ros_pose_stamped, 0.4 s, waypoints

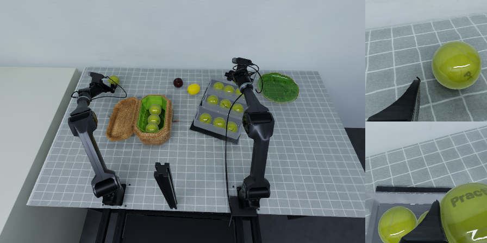R 601 -299 149, 65 -22 -73, -31 -95 1, 61. L 622 468 58, 83 -18 -52, -23 -97 -3, 91. Camera -166 -21 934, 52 2 -86, 3 -100 -1
right_pose: {position: {x: 0.6009, y: -0.2995, z: 0.1486}, orientation: {x: 0.919, y: -0.147, z: 0.361, w: 0.061}}
right_gripper: {position: 0.0606}
left_pose: {position: {x: 0.6221, y: 0.4676, z: 0.0585}, orientation: {x: 0.865, y: -0.107, z: 0.487, w: 0.045}}
left_gripper: {position: 0.0912}

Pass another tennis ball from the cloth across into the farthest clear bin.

right_pose: {position: {x: 0.6014, y: -0.2996, z: 0.1065}, orientation: {x: 0.921, y: -0.146, z: 0.357, w: 0.062}}
right_gripper: {position: 0.0297}
left_pose: {position: {x: 0.6680, y: 0.4569, z: 0.0305}, orientation: {x: 0.866, y: -0.108, z: 0.485, w: 0.048}}
left_gripper: {position: 0.0915}
